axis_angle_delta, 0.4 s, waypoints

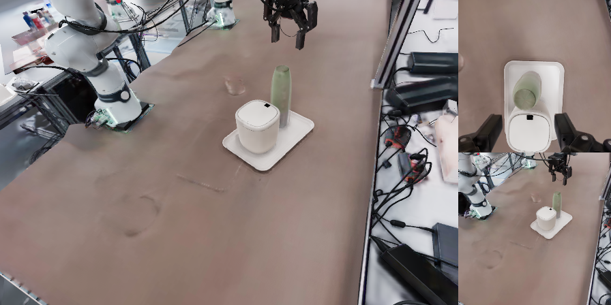R 667 150 319, -1 1 -100, 95 -31 -1, 63. Camera 841 -536 651, -36 56 -75, 90 41 -12

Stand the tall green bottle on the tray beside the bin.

position: -0.1 -0.1 0.1; rotation: 0.63 0.77 -0.13 0.1
